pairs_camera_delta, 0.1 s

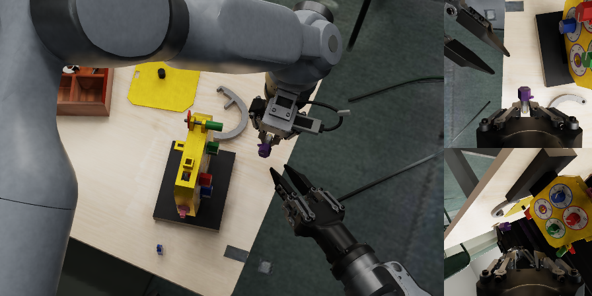R 96 38 935, -52 -70 49, -77 14 -62, 31. L 81 -10 1028, -9 41 91, -94 -34 6, 14. Camera 1015, 0 -39 -92

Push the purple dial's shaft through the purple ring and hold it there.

R: position x=-6 y=-3 z=-1 rotation rx=-4.9 ry=+1.1 rz=+7.2 grip=+1 | L: position x=-1 y=-1 z=-12 rotation rx=-0.3 ry=-5.6 rz=-6.8 grip=-14
